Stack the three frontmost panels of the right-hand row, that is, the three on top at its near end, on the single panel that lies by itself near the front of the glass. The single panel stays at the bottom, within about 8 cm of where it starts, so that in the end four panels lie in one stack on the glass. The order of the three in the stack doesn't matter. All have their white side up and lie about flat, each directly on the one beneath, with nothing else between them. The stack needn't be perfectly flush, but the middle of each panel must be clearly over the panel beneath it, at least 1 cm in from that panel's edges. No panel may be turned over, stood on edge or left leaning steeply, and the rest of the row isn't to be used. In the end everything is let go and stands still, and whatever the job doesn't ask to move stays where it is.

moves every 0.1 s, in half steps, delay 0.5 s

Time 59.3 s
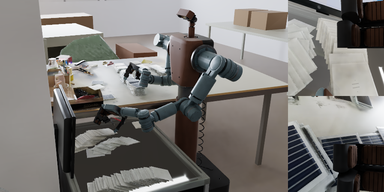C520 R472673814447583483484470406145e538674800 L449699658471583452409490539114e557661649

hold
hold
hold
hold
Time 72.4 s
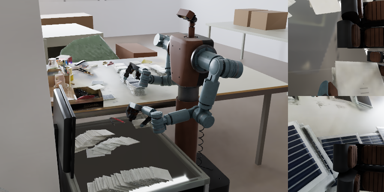C520 R472673814447583483484470406144e538674800 L491705686473593476431499572078e576674651

L500504500
L500504500
L501504502
L500500500
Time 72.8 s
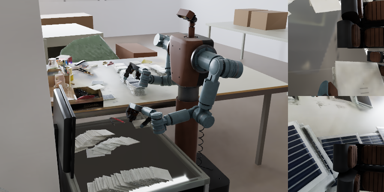C520 R472673814447583483484470406144e538674800 L491706686473593476431499572078e576674651

hold
L500500500
hold
L500498500500500500516
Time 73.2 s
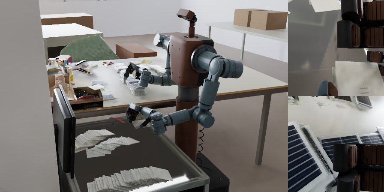C520 R472673814447583483484470406144e538674800 L491707686473593476431498572078e576674651

L500494500500500500516
L500492500500500500517
L500494500500500500512
L500490500500500500515
L500486500500500500512
L496476497500500500509
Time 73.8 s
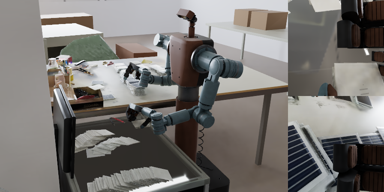C520 R472673814447583483484470406144e538674800 L491707686473593476430498572088e576674651

L496466496500500500505
L485458488
L474456480
L482474487
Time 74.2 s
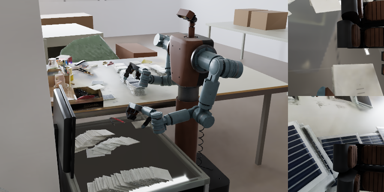C520 R472673814447583483484470406144e538674800 L491705686474594476430499572107e576674651

L494494496
L500500500
hold
hold
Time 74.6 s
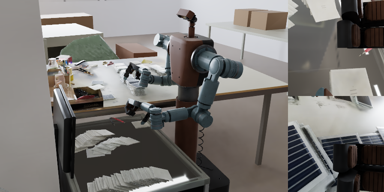C520 R472673814447583483484470406144e538674800 L489697685474594477430499572113e573673650

L490498494499498503500
L480498488497494504500
L477500485497492504500
L480498488499494503500
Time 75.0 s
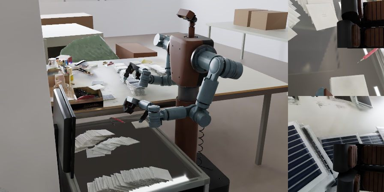C520 R472673814447583483484470406144e538674800 L487695683473594477430498572113e571671649

L480498488498494501500
L477500485497492504500
L478500487497492504500
L478500487499492503500
L477498485497492504500
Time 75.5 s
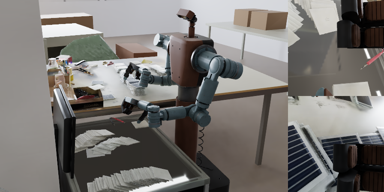C520 R472673814447583483484470406144e538674800 L483695681472593474427498569113e570671649

L479498486497492504500
L479498486499494503500
L478500487498494501500
L477500485497492504500
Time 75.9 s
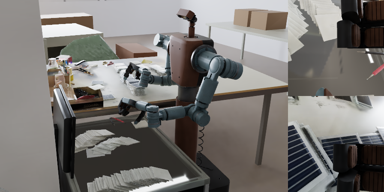C520 R472673814447583483484470406144e538674800 L479695677472591470424498565113e569670649

L477498485497492504500
L478500487499492503500
L478500487497492504500
L479500486497494504500
